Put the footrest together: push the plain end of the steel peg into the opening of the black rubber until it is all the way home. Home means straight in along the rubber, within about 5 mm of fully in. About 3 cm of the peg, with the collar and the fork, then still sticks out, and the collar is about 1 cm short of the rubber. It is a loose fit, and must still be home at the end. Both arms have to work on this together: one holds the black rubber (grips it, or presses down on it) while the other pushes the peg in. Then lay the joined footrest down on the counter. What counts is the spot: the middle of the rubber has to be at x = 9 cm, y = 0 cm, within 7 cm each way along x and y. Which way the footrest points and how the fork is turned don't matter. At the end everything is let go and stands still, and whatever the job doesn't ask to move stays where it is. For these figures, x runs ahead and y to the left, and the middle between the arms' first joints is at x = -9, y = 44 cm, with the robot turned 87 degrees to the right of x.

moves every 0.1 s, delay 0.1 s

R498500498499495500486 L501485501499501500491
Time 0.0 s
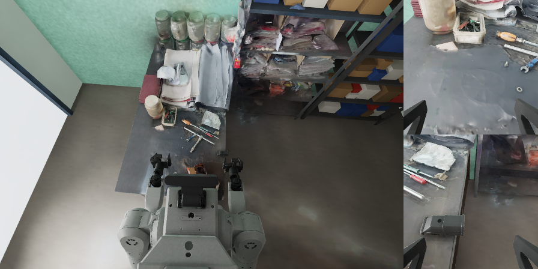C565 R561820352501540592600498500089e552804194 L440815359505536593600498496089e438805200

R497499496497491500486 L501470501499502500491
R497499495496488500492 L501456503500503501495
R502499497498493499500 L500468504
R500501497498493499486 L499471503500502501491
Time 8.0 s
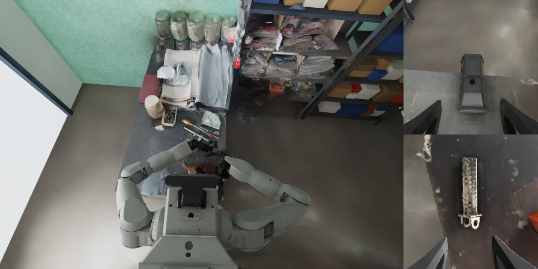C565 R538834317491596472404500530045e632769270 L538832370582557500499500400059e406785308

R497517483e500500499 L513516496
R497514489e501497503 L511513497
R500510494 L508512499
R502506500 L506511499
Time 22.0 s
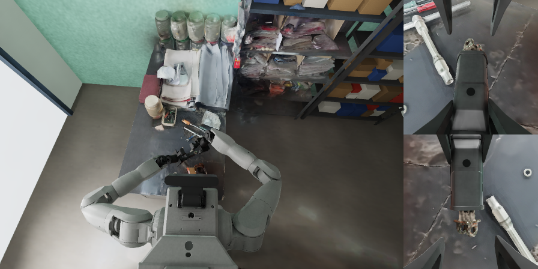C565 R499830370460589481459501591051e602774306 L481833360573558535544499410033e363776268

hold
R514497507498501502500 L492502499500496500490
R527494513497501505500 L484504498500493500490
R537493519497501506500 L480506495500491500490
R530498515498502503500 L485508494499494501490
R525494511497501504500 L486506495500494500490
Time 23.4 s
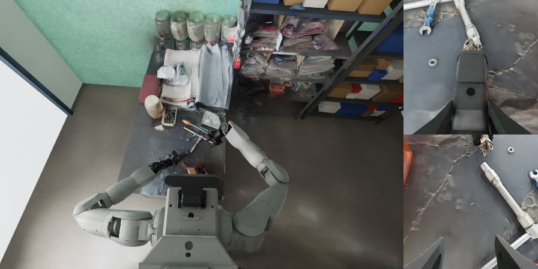C565 R519822379445579475459501591051e610771303 L467838359563557553565500424033e358773258

L496507500
L498507501
L498509501
L499509500e505506497
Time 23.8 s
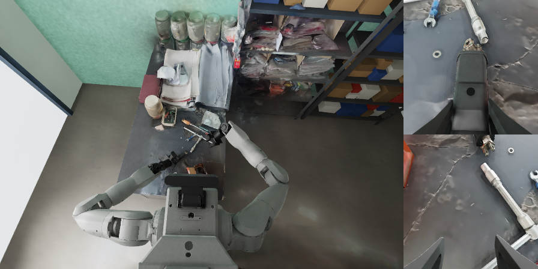C565 R519822379445579475459501591051e610771303 L465841359561558554566499425033e358773257

L500509499e505507496
L501507500
L501507498
L500505498
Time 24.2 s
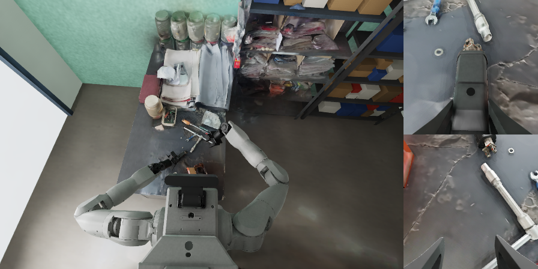C565 R519822379445579475459501591051e610771303 L465842360561557555567500425033e359775257

Re502496502 L500504498
Re502496502 L500504498
L500503498
R502497504 L500503499
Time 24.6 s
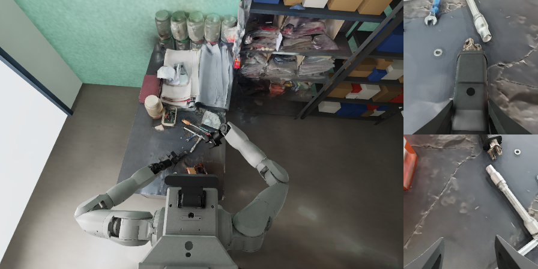C565 R518824377445579473458502591051e610770303 L465842360562557555567500425033e359775257

R502498503 L499502499
L499502499
hold
hold
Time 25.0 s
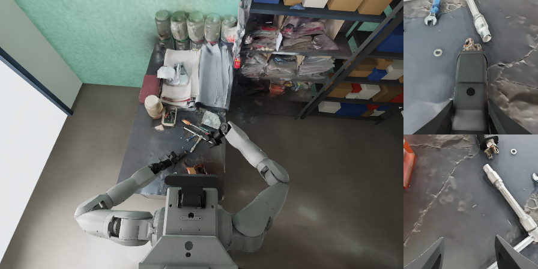C565 R518823378445579474459501591051e610770303 L465842360562557555566500425033e359775257

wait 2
L500501500500500501530
L500501500500500501530
L500501500500500500528
L500498501500499499508
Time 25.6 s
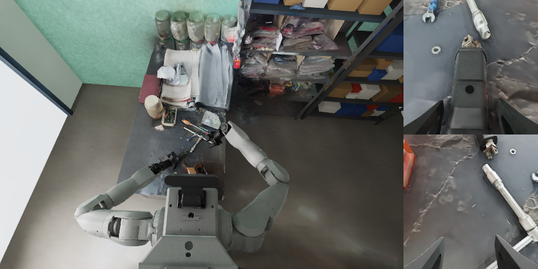C565 R518822378445579474459501591051e610770303 L465843359561558554566500425058e360775257

L499498502
hold
hold
L500490501
L500482501
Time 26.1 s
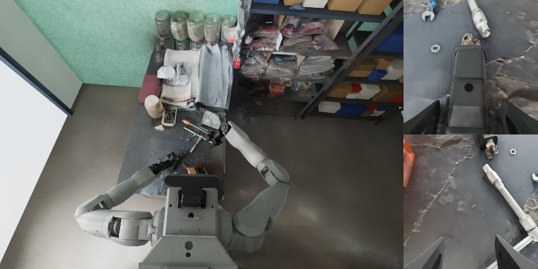C565 R518823378445579474459501591051e610770303 L465843359561558554567499425062e359775256

L500485500
L499488500
L498489500
L498488500
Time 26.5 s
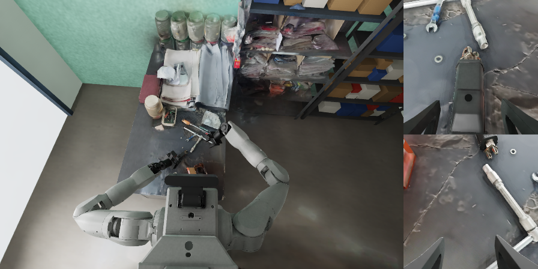C565 R518823378445579474459501591051e610770303 L465838359561557554567499426062e358773257

L500487500
L499490500
L499492499
L499492500
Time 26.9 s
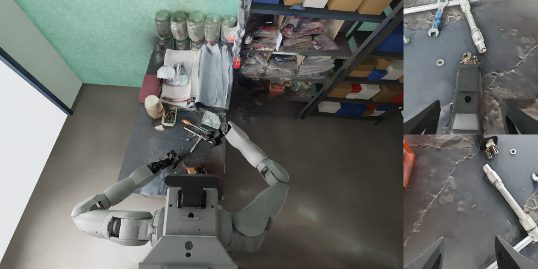C565 R518823378445579474459501591051e610770303 L465834359562557554567499426062e357772257

L499492500
L499493500
L499496500
hold
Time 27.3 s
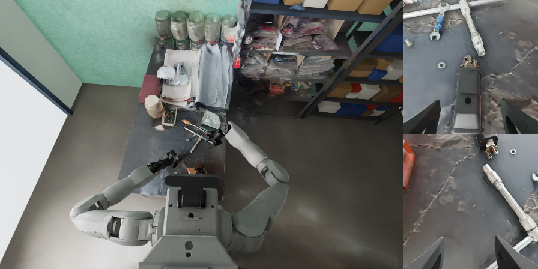C565 R518823378445579474459501591051e610770303 L465832359562557554567499426062e356771257

hold
hold
hold
hold
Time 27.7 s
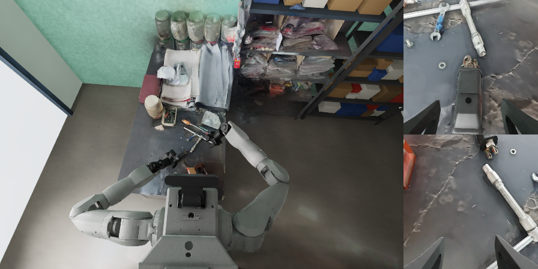C565 R518823378445579474459501591051e610770303 L465832359561557554567499426062e356770257

hold
hold
hold
hold
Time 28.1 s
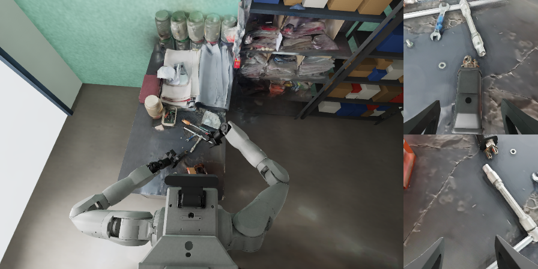C565 R518823378445579474459501591051e610770303 L465832359561557554567499426062e356770257

hold
hold
hold
hold
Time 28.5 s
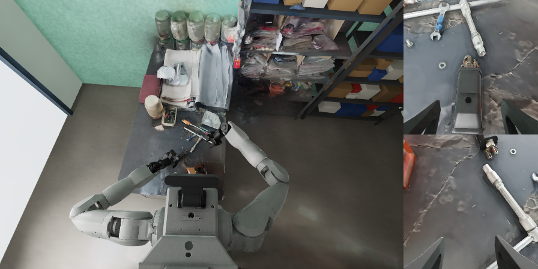C565 R518823378445579474459501591051e610770303 L465832359561557554567499426062e356770257

done
